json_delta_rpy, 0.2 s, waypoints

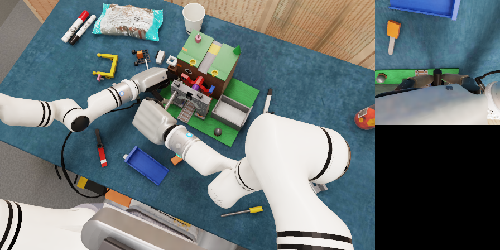R 298 116 99, 28 2 -96, 9 99 5, 13, tips -4 78 123, -2 116 129, -9 86 77, -27 86 72, -46 90 69. L 416 118 38, -8 -77 -64, 99 -10 0, 35, tips -2 67 135, 0 125 142, 10 86 85, 28 87 81, 46 93 78. Camera 132 -46 767, 28 11 -95, 39 -92 0

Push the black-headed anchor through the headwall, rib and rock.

{"right": {"position": {"x": -4.1, "y": 1.1, "z": -1.0}, "rotation": {"roll": 0.0, "pitch": 0.4, "yaw": 0.2}, "grip": 0.00, "thumb": {"thumb_x": 0.0, "thumb_y": -0.2, "thumb_z": 0.1}, "index": {"index_x": 0.0, "index_y": -0.1, "index_z": 0.0}, "middle": {"middle_x": 0.0, "middle_y": 0.0, "middle_z": -0.1}}, "left": {"position": {"x": -0.1, "y": -2.1, "z": -5.0}, "rotation": {"roll": 0.1, "pitch": -0.3, "yaw": -0.3}, "grip": 0.34, "thumb": {"thumb_x": 0.0, "thumb_y": -0.1, "thumb_z": 0.0}, "index": {"index_x": 0.0, "index_y": 0.1, "index_z": 0.0}}}
